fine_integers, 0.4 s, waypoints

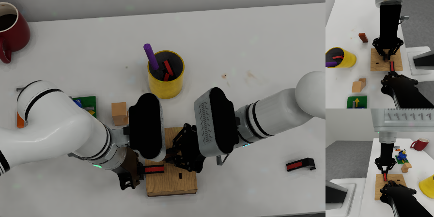R 313 -2 62, 2 64 -77, 100 -3 0, 10. L 293 66 47, 0 -25 -97, -100 2 0, 16. Camera 101 35 795, 39 -4 -92, -9 -100 0
31272,-246,6223,-18532,-18001,-6666,984,29325,6602,4657,20601,-21095,2690,1584

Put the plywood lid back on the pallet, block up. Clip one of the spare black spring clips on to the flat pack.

31237,-403,6163,-18440,-18073,-6610,2484,29250,6375,4723,20555,-21056,2769,2824
